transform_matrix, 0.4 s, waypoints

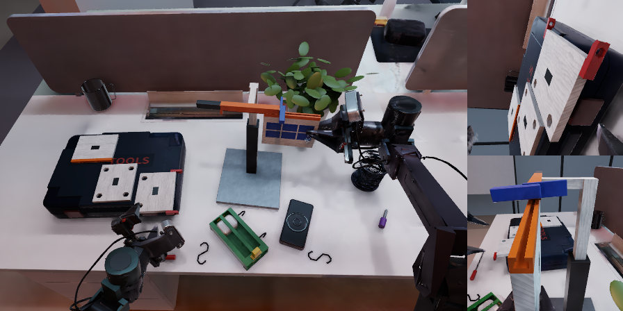R 485 -143 293, 9 100 -1, 100 -9 0, 11. L 322 250 137, 96 7 -26, -22 -33 -92, 81. Camera 4 -4 815, 61 6 -79, 5 -100 -3
right matrix: -0.003 0.996 0.087 0.485 0.013 -0.087 0.996 -0.143 1.000 0.004 -0.013 0.293; gripper: 0.011
left matrix: 0.154 -0.224 0.962 0.322 -0.942 -0.328 0.074 0.250 0.299 -0.918 -0.261 0.137; gripper: 0.081

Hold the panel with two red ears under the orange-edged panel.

right matrix: -0.010 0.996 0.087 0.486 0.014 -0.087 0.996 -0.131 1.000 0.011 -0.013 0.294; gripper: 0.000
left matrix: 0.155 -0.223 0.962 0.322 -0.942 -0.328 0.076 0.250 0.299 -0.918 -0.261 0.137; gripper: 0.080
